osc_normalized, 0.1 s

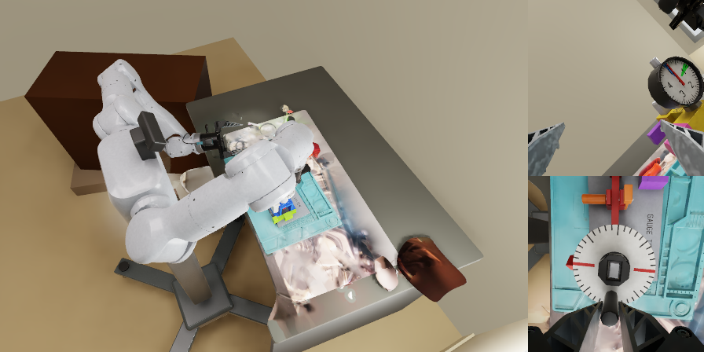R 405 -80 185, 0 0 -100, 100 0 0, 13. L 363 192 205, 87 -43 24, -19 -75 -64, 82. Camera 68 -577 1118, 26 51 -82, 89 -45 0

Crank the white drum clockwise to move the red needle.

[0.000, 0.000, 0.000, 0.000, 0.000, 0.000, 0.82, 0.000, 0.000, 0.000, 0.000, 0.000, 0.000, -0.99]
